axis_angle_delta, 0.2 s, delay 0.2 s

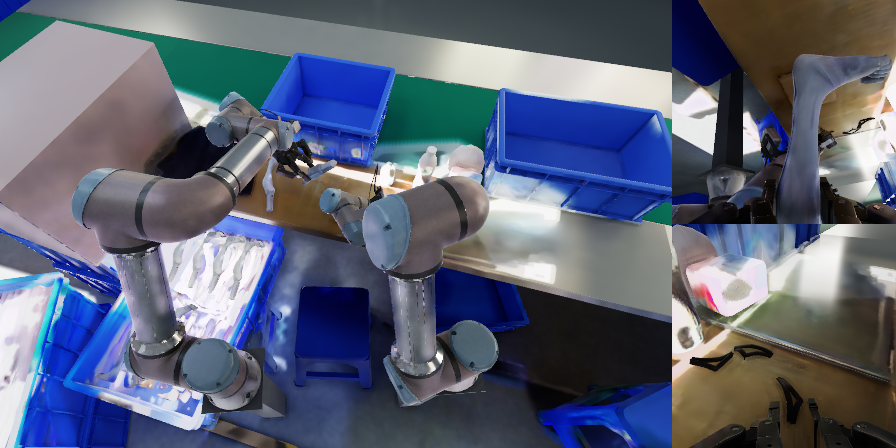R 463 -231 35, 10 -77 -63, -99 -13 0, 24. L 548 58 220, -43 -71 -56, 80 -58 12, 36. Camera -180 22 1066, 53 -3 -85, -7 -100 -1

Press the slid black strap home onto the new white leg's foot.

right position: 0.0 -0.6 -0.3; rotation: -0.72 0.08 0.69 0.7
left position: 0.0 0.1 0.0; gripper: 2.0
